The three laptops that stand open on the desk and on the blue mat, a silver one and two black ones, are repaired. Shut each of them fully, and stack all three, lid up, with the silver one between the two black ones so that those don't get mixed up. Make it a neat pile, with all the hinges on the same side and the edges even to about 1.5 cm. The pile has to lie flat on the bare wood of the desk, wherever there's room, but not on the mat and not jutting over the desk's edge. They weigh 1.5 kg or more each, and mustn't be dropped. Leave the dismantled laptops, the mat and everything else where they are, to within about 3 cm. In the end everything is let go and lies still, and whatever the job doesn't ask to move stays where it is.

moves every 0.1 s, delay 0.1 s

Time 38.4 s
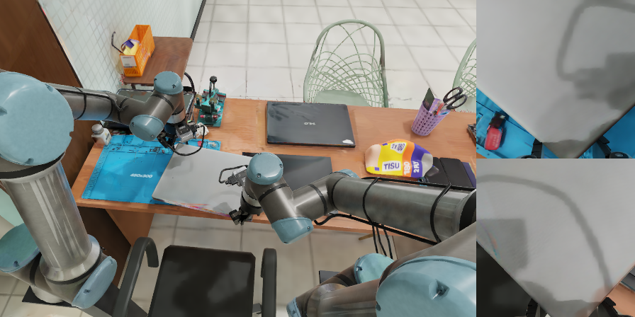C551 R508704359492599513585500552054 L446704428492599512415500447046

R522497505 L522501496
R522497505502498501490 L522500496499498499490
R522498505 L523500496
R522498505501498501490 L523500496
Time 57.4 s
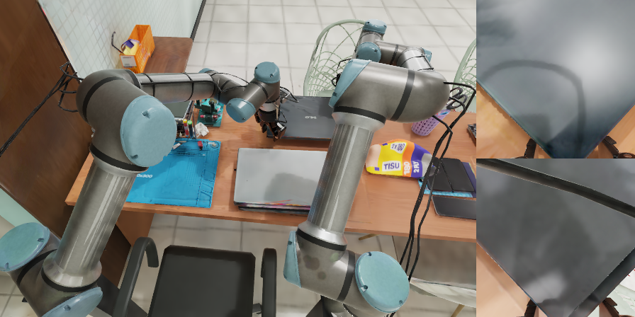C551 R611706495494600493433501574055 L529707446511599511567500426055

R496486501 L503482502
R496491501 L504487502
R496494501 L504490502
R496495501 L504492502
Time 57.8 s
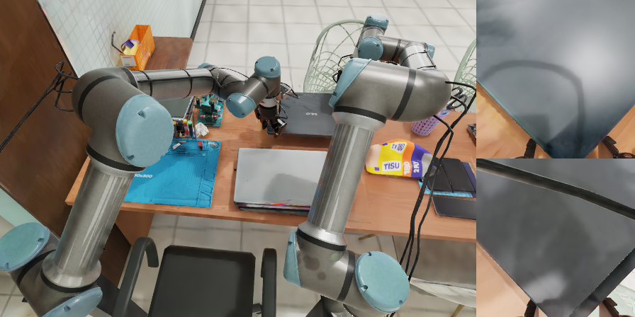C551 R611703495494600493433501574055 L529704446511599511567500426055

R496496501 L504492502
R495497501 L504493502
R495497501 L503493502
R495497501 L503493502
R495497501 L503493502
R496497501 L503493502
R493496495 L501491497
R491494490 L499489492
R489493485 L497488486
R487493482 L496487483
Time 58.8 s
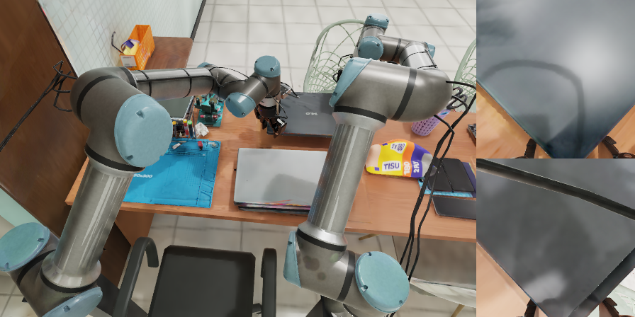C551 R610702494494600494433501574055 L528703446511599511567500426055

R486493480 L495487481
R486493479 L495487480
R485493479 L495487480
R485493480 L495487480
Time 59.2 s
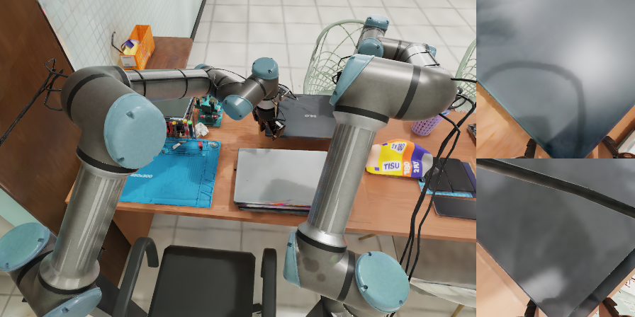C551 R608701489494600494433501574055 L526702441511599511567500426055

R485494480 L495488480
R485495479 L495489480
R485496479 L495490479
R485497478 L495491479
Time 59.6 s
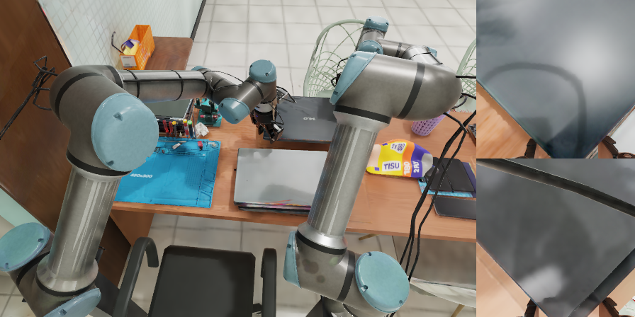C551 R606700484494600494433501574055 L524700436511599511567500426055

R484498478 L494491479
R484498478 L494492479
R484498478 L494492479
R485498480 L496492481
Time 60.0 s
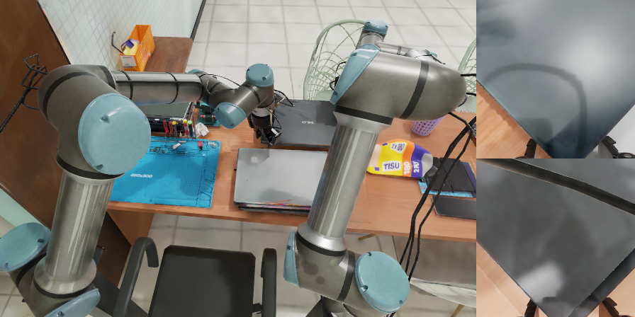C551 R604699479494600494433501574055 L522700430511599511567500426055

R486498480 L496492481
R486498480 L496492481
R485499479 L495493480
R485499478 L495493479
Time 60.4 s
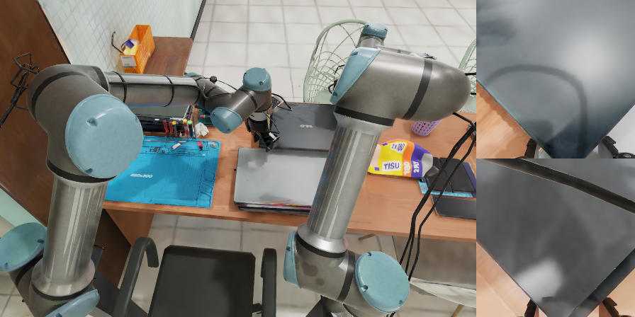C551 R602699474494600494433501574055 L520699425511599511567500426055

R485499478 L494493479
R485499478 L494493478
R485499478 L494493478
R486498480 L495494480
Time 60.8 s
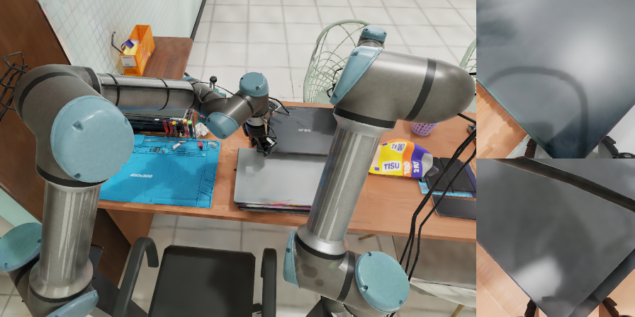C551 R600699469494600494433501574055 L518699420511599511567500426055

R486498480 L495494481
R485498480 L495494480
R485499479 L495494480
R485499478 L495494479
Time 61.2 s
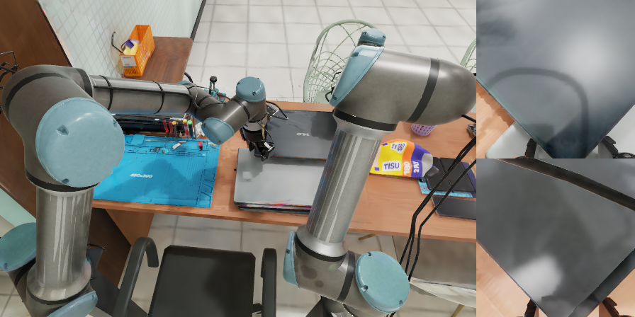C551 R597699463494600494433501574055 L515699414511599511567500426055

R485499478 L495494479
R485499478 L494494478
R485499478 L494494478
R486499480 L495494480
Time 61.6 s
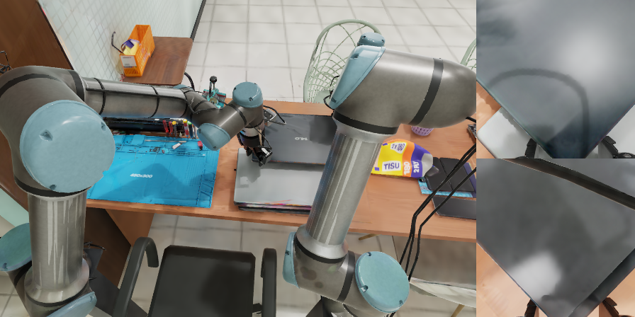C551 R595699458494600494433501574055 L513699410511599511567500426055

R486499480 L495494480
R486499479 L495495480
R485499479 L495495480
R485499478 L495495479
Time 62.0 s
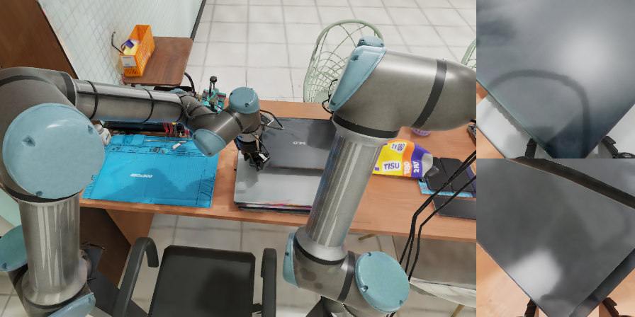C551 R593699453494600494433501574055 L511699404511599511567500426055

R485499478 L494495479
R485499477 L494494479
R485499477 L494494479
R486499479 L495494481
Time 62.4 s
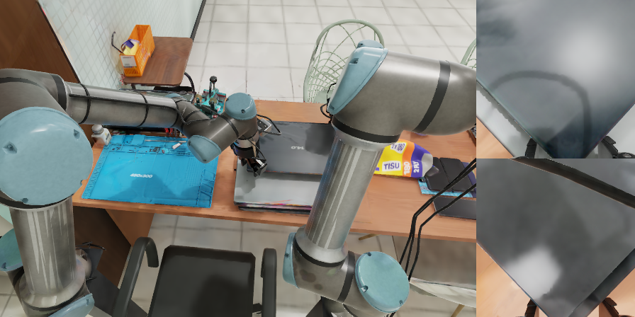C551 R591699448494600494433501574055 L509699399511599511567500426055

R486499480 L495494481
R486499480 L495495480
R486500479 L495495480
R486500478 L494495479
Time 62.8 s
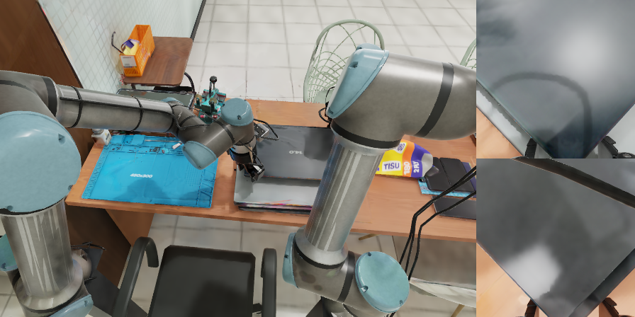C551 R588699443494600494433501574055 L507699394511599511567500426055

R485500478 L494495479
R485500477 L494495479
R485500478 L494495479
R486500480 L495495481
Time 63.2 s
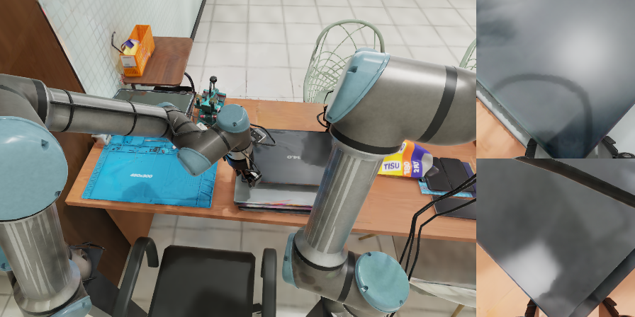C551 R586699437494600494433501574055 L504699388511599511567500426055

R487500481 L496496482
R488501482 L496497483
R488502484 L497497485
R489502485 L497498486
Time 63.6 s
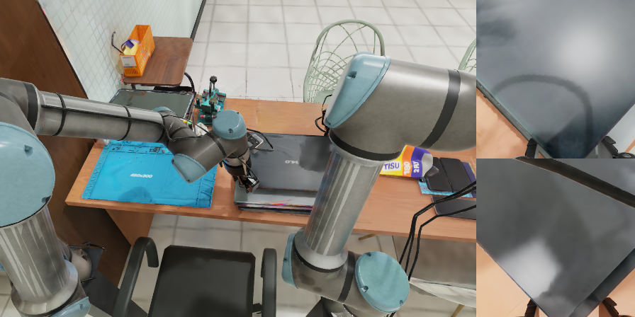C551 R584699432494600494433501574055 L502699384511599511567501426055

R490502487 L498498488
R490502488 L498498489
R491502489 L499498490
R491502490 L499497491
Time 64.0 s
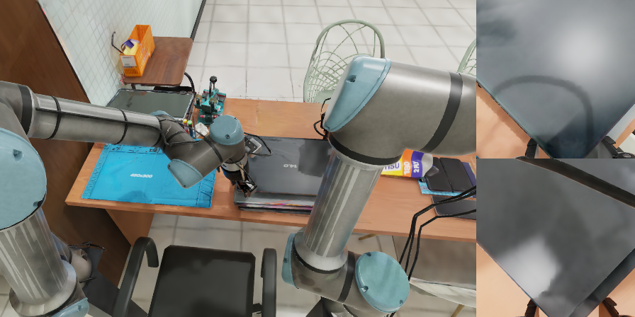C551 R583700429494600494433501574055 L501700380511599511567501426054

R491501491 L500497492
R492501492 L500497493
R492501493 L501497494
R493501493 L501497495
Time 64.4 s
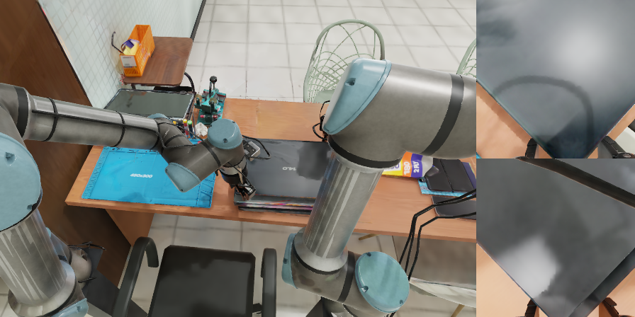C551 R582701427494600494433501574055 L500700378511599511567501426054

R493501494 L501496496
R493501494 L501496496
R493501495 L502496497
R494500496 L502496497
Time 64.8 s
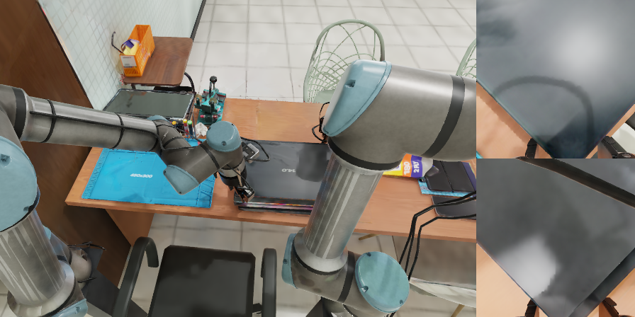C551 R581701425494600494433501574055 L499700376511599511567501426054

R494500496 L502496498
R494500496 L502496498
R494500496 L502496498
R494500496 L502496498
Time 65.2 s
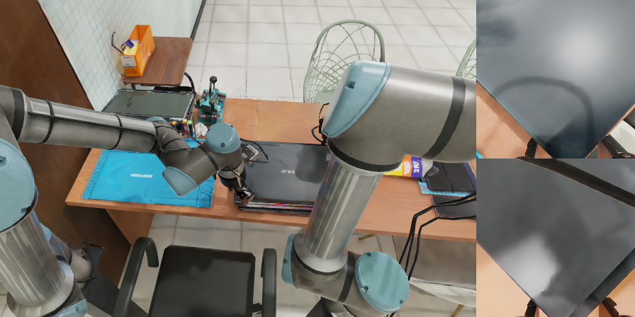C551 R580701424494600494433501574055 L499701375511599511567501426054

R494500496 L502496498
R494501496 L502496498
R494501496 L502496498
R494501496 L502496498
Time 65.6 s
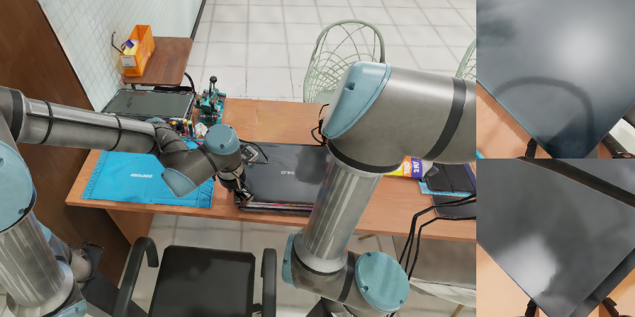C551 R580701423494600494433501574055 L498701374511599511567501426054

R494500497 L502496498
R494500498 L503496499
R495500499 L503495500
R495500499 L503495501
